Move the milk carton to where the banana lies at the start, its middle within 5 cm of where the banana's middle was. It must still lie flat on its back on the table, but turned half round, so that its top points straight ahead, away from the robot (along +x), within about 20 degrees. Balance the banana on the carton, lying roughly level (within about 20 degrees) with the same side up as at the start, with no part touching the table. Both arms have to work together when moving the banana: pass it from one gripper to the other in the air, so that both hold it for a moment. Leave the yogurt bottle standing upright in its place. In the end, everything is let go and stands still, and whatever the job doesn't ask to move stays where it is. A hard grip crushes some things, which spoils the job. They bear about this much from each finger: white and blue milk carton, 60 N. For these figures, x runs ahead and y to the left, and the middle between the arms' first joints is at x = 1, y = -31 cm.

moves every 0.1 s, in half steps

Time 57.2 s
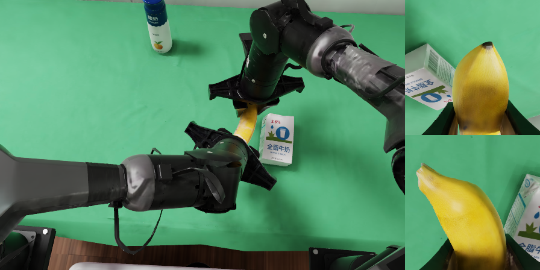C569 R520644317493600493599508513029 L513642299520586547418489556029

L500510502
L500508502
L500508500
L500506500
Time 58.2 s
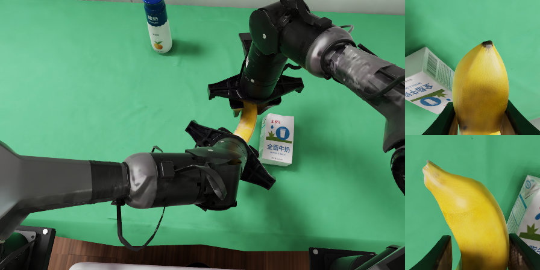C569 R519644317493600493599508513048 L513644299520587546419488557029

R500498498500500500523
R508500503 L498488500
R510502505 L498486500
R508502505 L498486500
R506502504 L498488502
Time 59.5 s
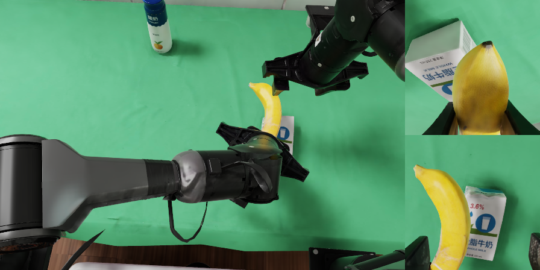C569 R543630321490599511599509504073 L529648302522586546413495549028

R651500476515514485505 L578560497490488497490
R648500468515514483500 L554562495490492501490
R622504466511510485505 L526552492490496505490
R598504468509508487500 L510542493492498505490
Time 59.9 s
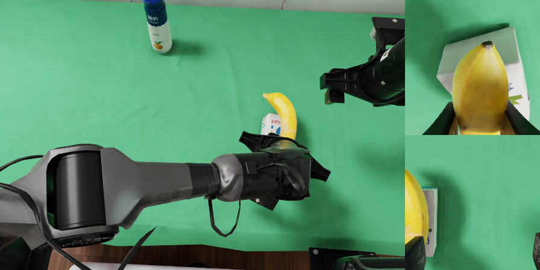C569 R565630315498598517600503495079 L538656302520588543410499544028

R557504480505504492500 L500528496494500504490
R528504492504500494500 L498516498
R510506501 L500512498
R504506504 L500512498
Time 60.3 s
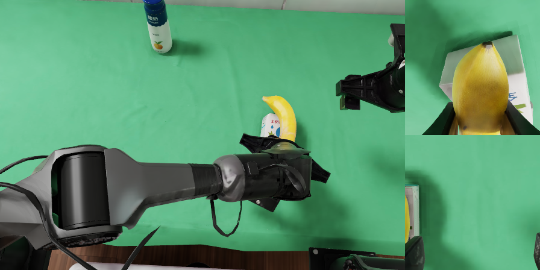C569 R570629313501598518600501494079 L538657301520589542410499544028

R502506504 L500512498
R502506504 L498512500
R502504502 L498510500
L498510498
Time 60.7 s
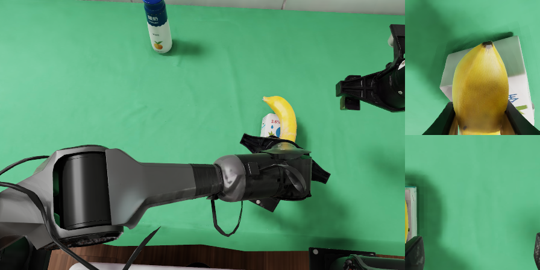C569 R571630314502598519600500494079 L538658301520589541411499545028

L500508498
L500506498
L498506498
L498506498
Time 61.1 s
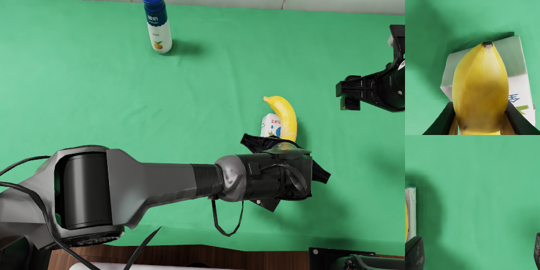C569 R571630314502598519600499494079 L538658301520589541411499545028

L498506498
L498504498
L498504500
L498504500
L498504500
L498504498
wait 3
L498502500500500500528
L498502500500500500528
L500500500500500500520
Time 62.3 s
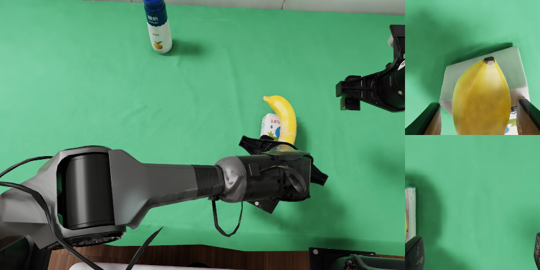C569 R571630314502598519600499494079 L538660300518590540411498545054

L504490504
L502490504
L502490504
L502492502
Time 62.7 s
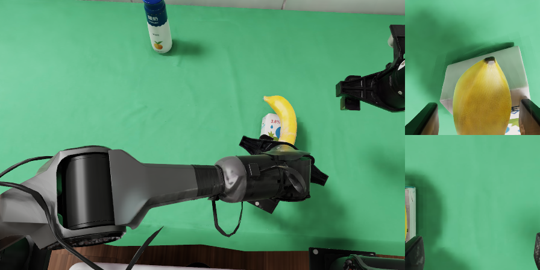C569 R571630314502598519600499494079 L538660300519590540411498545056

L498474494504500498509
L493458484506500498509
L486426471510498495515
L483398459514500493511
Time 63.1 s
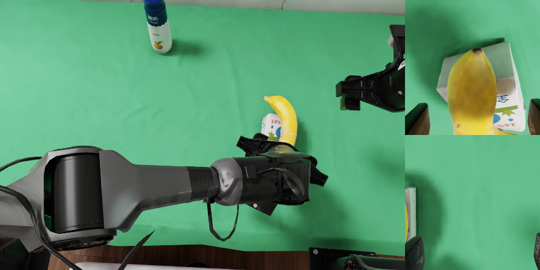C569 R571630314502598519600499494079 L536654298518589542410498544071

L485398457514502493515
L488412465514502493510
L491446481510500495505
L493472492506500498500
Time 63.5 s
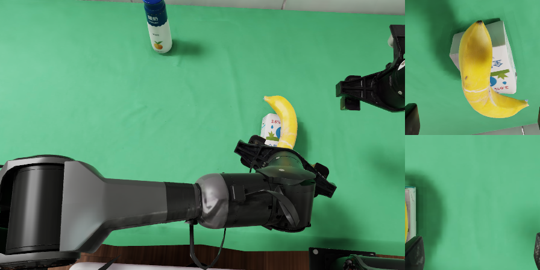C569 R571630314502598519600499494079 L534643293521586546410498544083

L498484498
L500488498
L500486498
L500486498
L500488498
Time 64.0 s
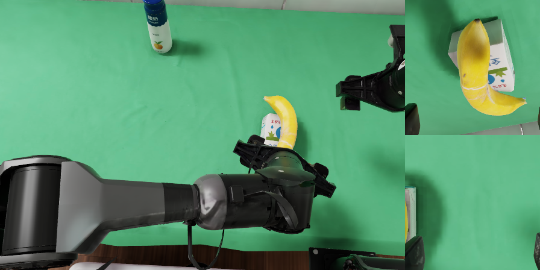C569 R571630314502598519600499494079 L534642293522586547410498544083

L502492498
hold
hold
hold
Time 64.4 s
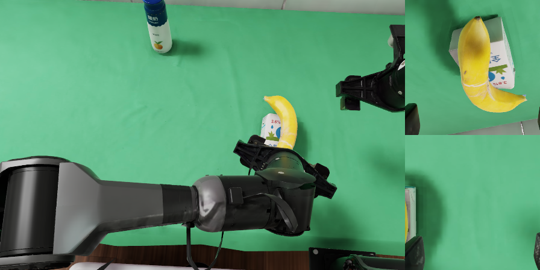C569 R571630314502598519600499494079 L534641293522585548410498545083

hold
hold
hold
hold
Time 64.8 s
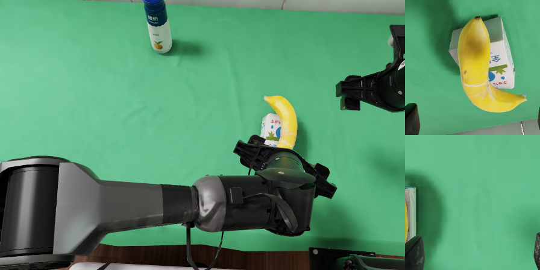C569 R571630314502598519600499494079 L534641293522585548410498545083

hold
hold
hold
hold
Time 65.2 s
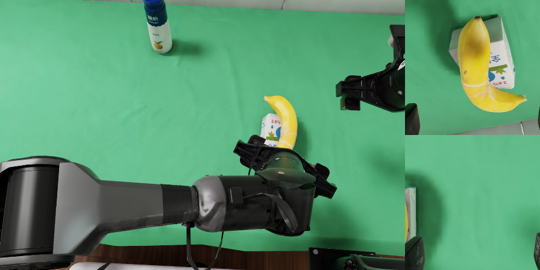C569 R571630314502598519600499494079 L534641293522585548410498545083

hold
hold
hold
hold
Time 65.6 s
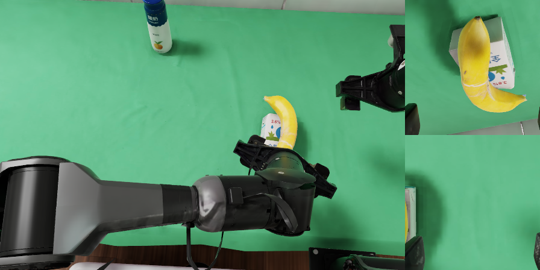C569 R571630314502598519600499494079 L534641293522585548410498545083

done
